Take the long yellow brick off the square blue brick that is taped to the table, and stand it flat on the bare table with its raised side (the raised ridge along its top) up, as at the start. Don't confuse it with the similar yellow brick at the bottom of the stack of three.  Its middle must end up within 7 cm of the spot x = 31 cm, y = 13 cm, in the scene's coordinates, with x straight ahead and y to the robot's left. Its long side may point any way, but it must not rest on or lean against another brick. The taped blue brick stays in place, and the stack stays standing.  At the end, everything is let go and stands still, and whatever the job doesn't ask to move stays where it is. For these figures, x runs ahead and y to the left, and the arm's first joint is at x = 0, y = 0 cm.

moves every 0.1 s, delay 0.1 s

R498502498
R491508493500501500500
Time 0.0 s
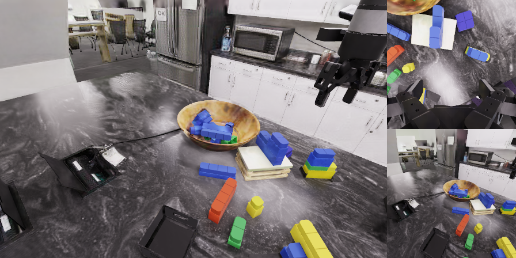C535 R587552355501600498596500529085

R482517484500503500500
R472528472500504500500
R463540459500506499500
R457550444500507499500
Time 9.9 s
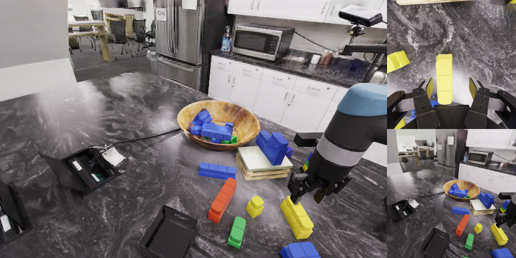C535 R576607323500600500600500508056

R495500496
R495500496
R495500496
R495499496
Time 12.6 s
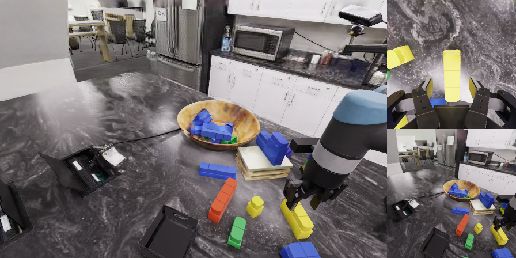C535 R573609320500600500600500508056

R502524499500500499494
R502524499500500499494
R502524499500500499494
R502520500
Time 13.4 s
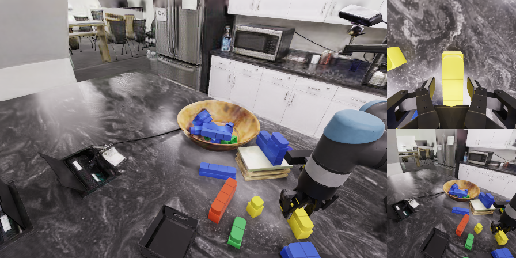C535 R573619320500600500600500508050

R502502500500500500460
R502499500500500499460
R502497500500500499460
R502495500
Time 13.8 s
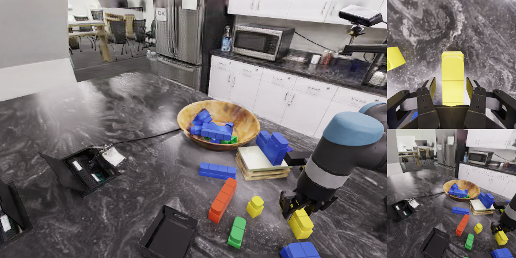C535 R573619320500600500600500508043

R502492500500500500461
R501490500500500500471
R501485500500500500471
R501481500500500500471
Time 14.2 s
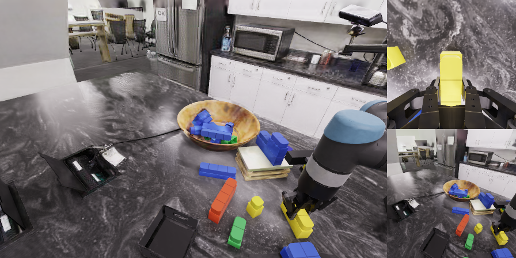C535 R573618320500600500600500508029

R501478500
R501476500
R501476500
R500481500
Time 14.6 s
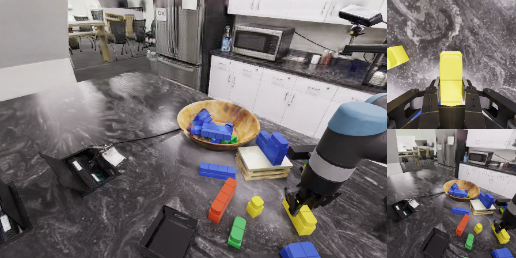C535 R573613320500600500600500508029

R500487500
R500492500
R500496500
R501497500
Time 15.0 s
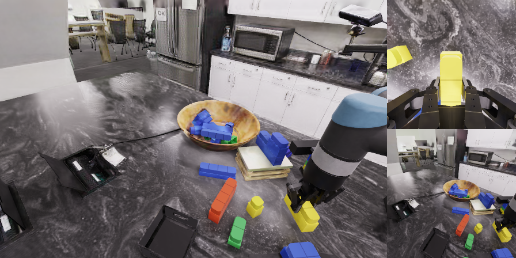C535 R573610320500600500600500508029

R501498500
hold
hold
hold
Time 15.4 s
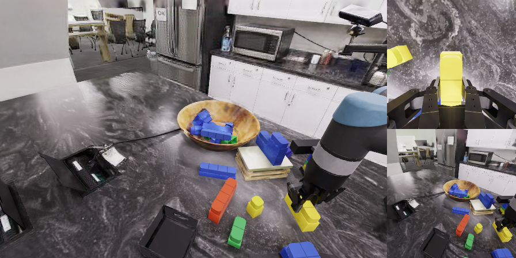C535 R573609320500600500600500508029

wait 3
R503503505
R505506510
R508508515
R510509517
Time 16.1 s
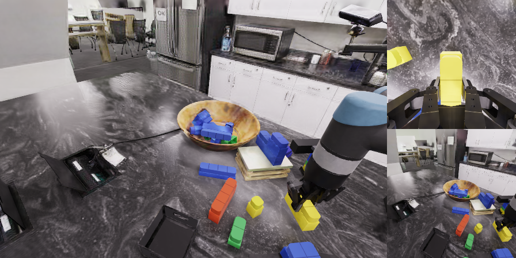C535 R574610321500600500600500508029

R511510519
R512510519
R510508516
R509511515
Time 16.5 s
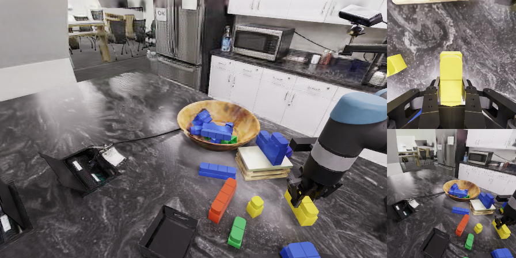C535 R576612325500600500600500508029

R508513513
R508516513
R508519513
R507516510
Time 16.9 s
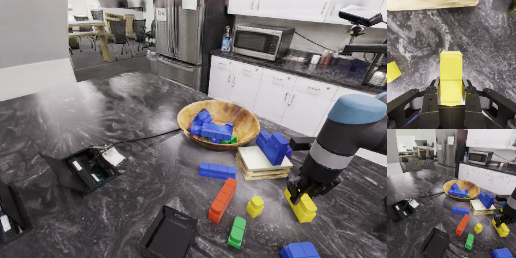C535 R578614329500600500600500508029

R505514507
R504512504
R502509502
R502507501
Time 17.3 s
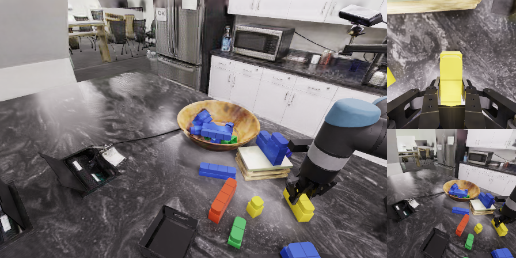C535 R579617331500600500600500508029

R501505500500500500526
R501503500500500500526
R501502500500500500526
R501502500499500500526
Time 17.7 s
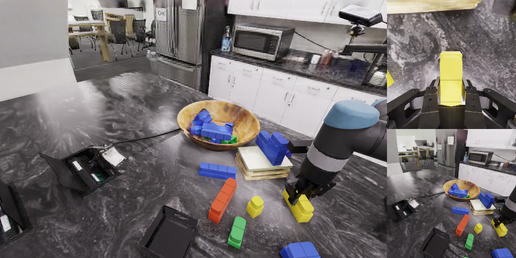C535 R579618331500600500600500508030

R501496500499500500525
R501489500499500500510
R501483500
R500478500
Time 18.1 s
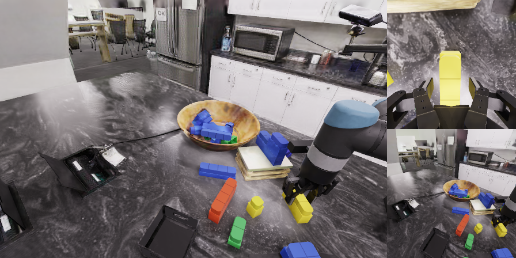C535 R579618331500600500600500508055

R499475500
R499474500
R499473500
R499473501
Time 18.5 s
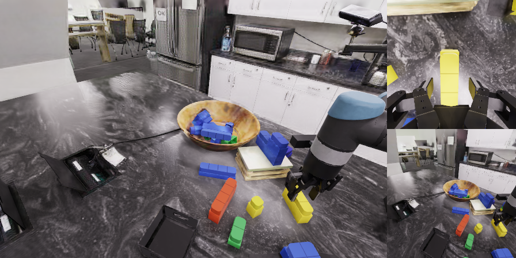C535 R580613331500600499600500508055

R499477501
R499477501
R499477501
R499476500
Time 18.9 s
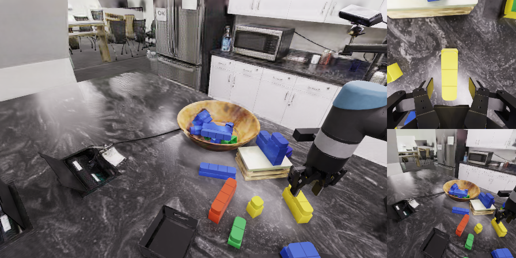C535 R580608331500600499600500508055

R499478500
R499483500
R499488500
R499492500
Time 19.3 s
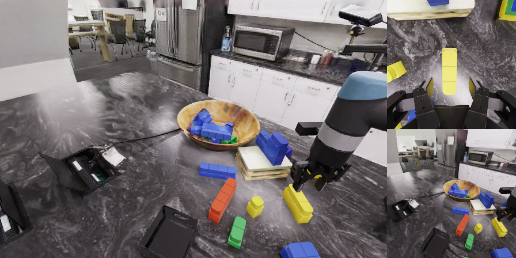C535 R580603331500600499600500508055

R498495500
R498497500
R499498500
hold
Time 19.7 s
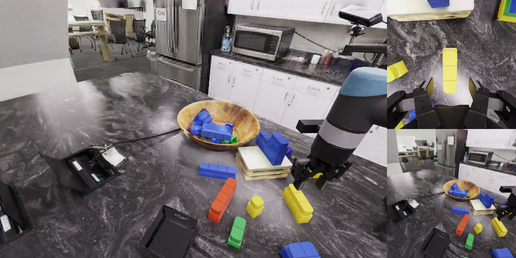C535 R579601331500600499600500508055

hold
hold
hold
hold
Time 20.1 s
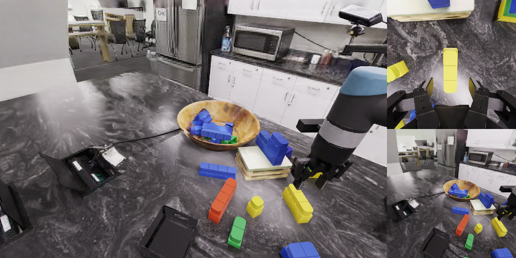C535 R579601331500600500600500508055

hold
hold
hold
hold
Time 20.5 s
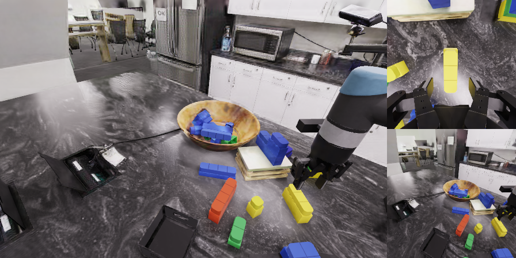C535 R579601331500600500600500508055

hold
hold
hold
hold
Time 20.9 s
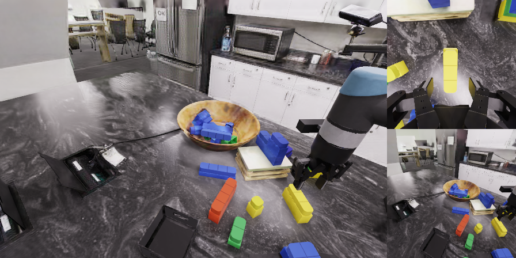C535 R579601331500600500600500508055

done
